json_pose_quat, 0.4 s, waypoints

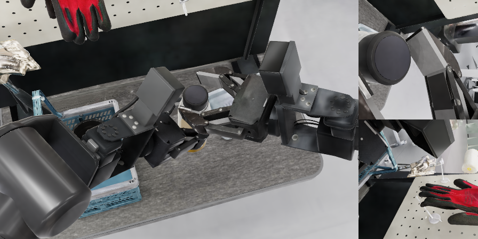R 428 -43 387, 61 72 -34, 76 -65 0, 63. L 429 -43 308, 35 -75 -57, -91 -42 -1, 54. Camera 149 59 921, 42 -12 -90, -27 -96 0
{"right": {"position": [0.428, -0.043, 0.387], "rotation": [0.240, -0.743, -0.344, -0.522], "gripper": 0.063}, "left": {"position": [0.429, -0.043, 0.308], "rotation": [0.249, 0.744, -0.479, 0.394], "gripper": 0.054}}

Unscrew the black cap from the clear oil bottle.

{"right": {"position": [0.428, -0.042, 0.387], "gripper": 0.021}, "left": {"position": [0.429, -0.043, 0.307], "rotation": [0.250, 0.744, -0.479, 0.393], "gripper": 0.012}}
